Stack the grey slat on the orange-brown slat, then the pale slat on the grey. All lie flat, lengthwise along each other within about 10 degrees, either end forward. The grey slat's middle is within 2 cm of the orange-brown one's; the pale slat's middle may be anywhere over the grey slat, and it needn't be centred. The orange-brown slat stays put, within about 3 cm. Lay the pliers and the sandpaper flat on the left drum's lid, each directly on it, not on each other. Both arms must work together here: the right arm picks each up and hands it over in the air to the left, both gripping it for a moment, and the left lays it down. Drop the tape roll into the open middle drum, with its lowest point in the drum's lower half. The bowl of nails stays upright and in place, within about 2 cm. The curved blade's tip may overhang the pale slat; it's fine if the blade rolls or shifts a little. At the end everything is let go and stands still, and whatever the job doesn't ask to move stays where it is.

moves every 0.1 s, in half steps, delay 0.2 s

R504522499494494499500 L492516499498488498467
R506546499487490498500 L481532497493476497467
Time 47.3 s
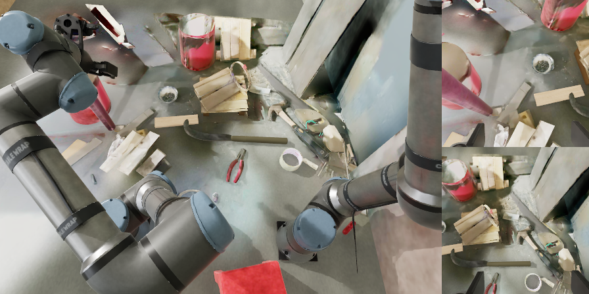C561 R554581388503588547600500494087 L405653395502586551600501493087

R514590498475480496500 L465564496489454494467
R522628498467470496500 L450592492484434489490
R528660499461462495500 L440614492483418485475
R533682501457454495500 L432628491481406483489
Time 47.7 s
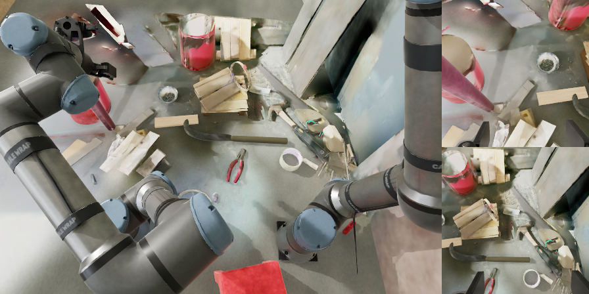C561 R555588388502591541600498500087 L403658395498588548600499506065

R537696504457448497500 L429636490482400481500
R540702507459444499500 L427642490482396479500
R542704509464440500500 L429644490484394478500
R542704511468438501500 L429644490486392476500
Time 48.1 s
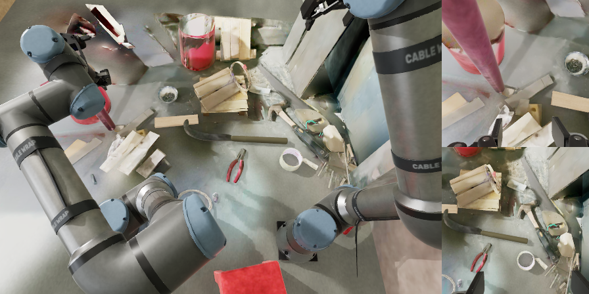C561 R559610388498597523598498520087 L394673394488592538590494544054

R544706509472434501500 L431644489488392476500
R544706507476432502500 L433644489490390475500
R545708500482430501500 L435646487492390475500
R544708495488428500500 L435646485492390475500
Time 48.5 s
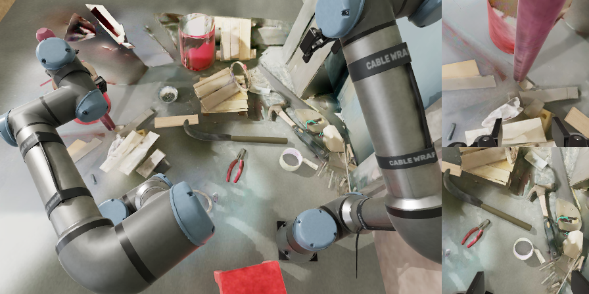C561 R564635390493599509589502545087 L386690393483595526561490579054

R543710489494428501500 L436646483496388474500
R542710483498428500500 L438646480498388474500
R541710477500426500500 L440646482500388474500
R540710473502426500500 L442646483502388473500
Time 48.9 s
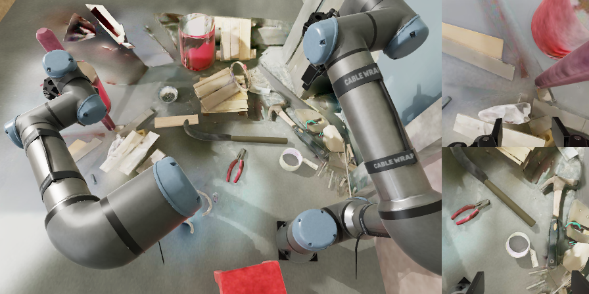C561 R569660389492600502572505569087 L378707391484598515518488598054

R537708469502424500500 L442644496502388475500
R535708468504422499500 L445640509502388477500
R532706464504420497500 L446634529503390479500
R530706460503418495500 L449628545503392481500
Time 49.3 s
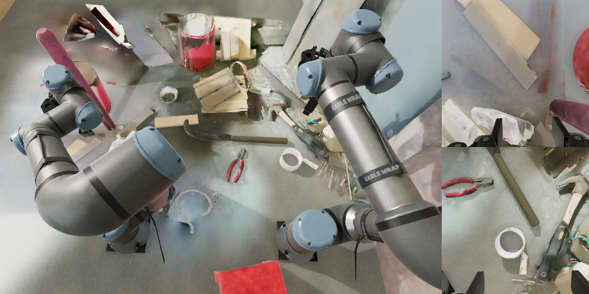C561 R573685387492600500547504588087 L371724390489599509470488595054

R529704456503414493500 L455618546502410486500
R526702453503412491500 L462608541502426489500
R524698453504412489500 L469590530501452494500
R520696452504412489500 L476580516502470498500
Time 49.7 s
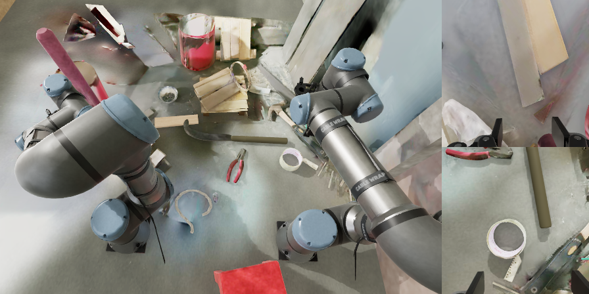C561 R577710382494600499514502599087 L365739395493600506433491574054

R518674460505428491500 L483556509500484498500
R515652467505442491500 L490538502500492500500
R510622476503462495500 L498522498
R506598485501476496500 L500512498
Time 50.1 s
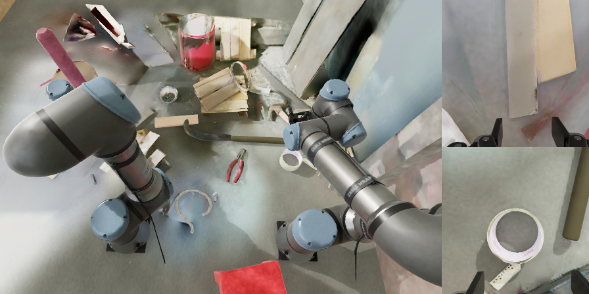C561 R579733377498600499480501598087 L362748397493600506424491565054

R503566491502486498500 L500506498
R501542496500494498500 L500504498
R500522498
R500512500
